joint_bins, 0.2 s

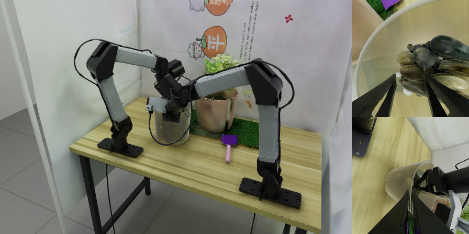R joints 87 99 73 -23 30 -39, 106 136 154, 53 55 -65, 68 19 71, 7. L joints -29 76 56 -54 12 71, 222 151 110, 14 -31 -94, -97 17 -20, 57. Camera -784 -325 676, 80 38 -47, 43 -90 0

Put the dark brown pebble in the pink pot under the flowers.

128 128 128 128 128 128 3 128 131 125 133 129 128 148
